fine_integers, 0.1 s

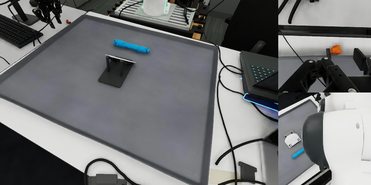R 476 -350 51, -1 -3 -100, -100 -3 2, 46. Camera 899 309 418, -51 -23 -83, -43 90 2
47595,-35048,5098,22352,-21587,203,4558

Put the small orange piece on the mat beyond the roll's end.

48011,-35062,5090,22686,-21708,-111,4589
